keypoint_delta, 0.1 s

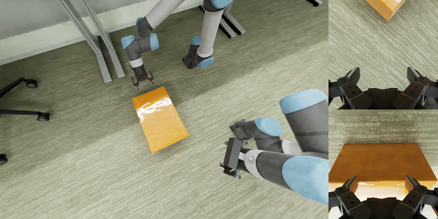R -134 623 389, 22 85 -49, 91 0 41, 85. L 275 491 -44, -3 100 7, 40 -5 91, 85. Camera 797, 0 94 33, 100 0 0

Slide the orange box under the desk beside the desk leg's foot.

R500500500500500500500500500 L407547488513488521460501555
